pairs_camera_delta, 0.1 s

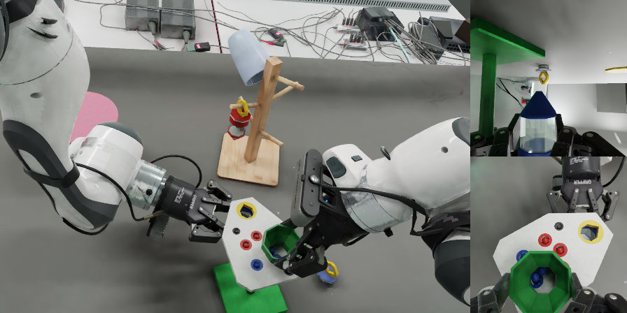R 84 153 660, -54 48 69, 20 -72 66, 68. L 11 137 777, 90 40 15, 20 -71 68, 41. Camera 787, 14 -64 -75

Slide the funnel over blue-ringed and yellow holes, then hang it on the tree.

R: position x=+3 y=-3 z=+3 rotation rx=+0.1 ry=-0.1 rz=+0.0 grip=-40 | L: position x=+0 y=+0 z=+0 grip=-40
